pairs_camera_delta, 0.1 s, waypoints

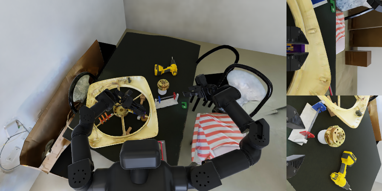R 320 -33 1207, -45 -4 89, 76 -54 36, 58. L 6 126 1218, 82 52 24, -33 77 -54, 18. Camera 1185, -2 -57 -82

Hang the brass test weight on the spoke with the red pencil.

R: position x=-1 y=+0 z=-1 rotation rx=+0.0 ry=+0.0 rz=-0.2 grip=+1 | L: position x=-2 y=+6 z=-7 rotation rx=+0.8 ry=+0.3 rz=+0.1 grip=-18
